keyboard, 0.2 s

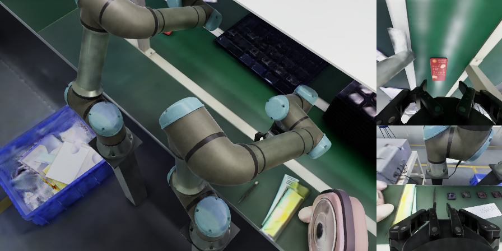R 266 1290 531, -39 82 -41, -73 0 68, 31. L -81 1294 1260, -48 82 30, -53 0 -85, 88. Camera 1418, 0 89 46, 100 0 0

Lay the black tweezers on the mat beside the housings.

esc
